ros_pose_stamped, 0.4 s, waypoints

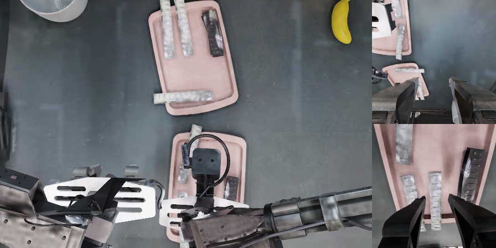R -134 -21 37, 1 -1 -100, -4 -100 1, 31. L -51 121 190, 26 -1 -96, -1 100 -1, 46. Camera -8 -11 854, 5 3 -100, 2 -100 -3
right_pose: {position: {x: -0.1339, y: -0.0211, z: 0.0370}, orientation: {x: 1.000, y: -0.021, z: 0.003, w: 0.006}}
right_gripper: {position: 0.0306}
left_pose: {position: {x: -0.0513, y: 0.1214, z: 0.1903}, orientation: {x: -0.007, y: 0.991, z: -0.005, w: 0.133}}
left_gripper: {position: 0.0460}

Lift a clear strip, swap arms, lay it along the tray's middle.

right_pose: {position: {x: -0.1378, y: -0.0197, z: 0.0404}, orientation: {x: 1.000, y: -0.021, z: 0.003, w: 0.004}}
right_gripper: {position: 0.0297}
left_pose: {position: {x: -0.0509, y: 0.1208, z: 0.1860}, orientation: {x: -0.006, y: 0.991, z: 0.002, w: 0.135}}
left_gripper: {position: 0.0464}
